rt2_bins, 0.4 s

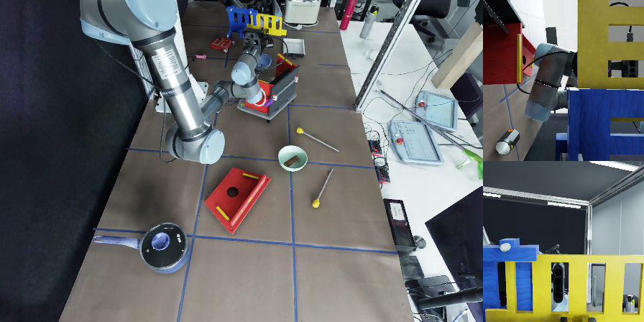R 432 27 395, 28 96 6, 96 -29 4, 22. L 343 111 369, -27 -94 -18, -9 -16 98, 9. Camera 404 -1125 1024, -3 57 -82, 100 7 1

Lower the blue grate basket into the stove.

0 116 132 128 128 128 128 255 128 128 128 128 128 128 255
